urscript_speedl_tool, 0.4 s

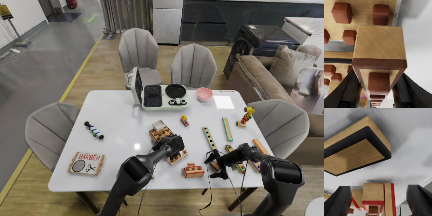R 278 840 350, -61 79 -6, 12 1 -99, 59. L 11 808 494, -35 78 51, -82 1 -58, 31. Camera 875, 2 73 69, 100 -2 0

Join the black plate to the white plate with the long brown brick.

speedl(in_tool([0.000, 0.000, 0.000, 0.00, 0.00, 0.00]), a=5) # right
rq_move(76) # right
speedl(in_tool([0.008, 0.001, 0.007, -0.01, 0.00, 0.00]), a=5) # left
rq_move(203) # left
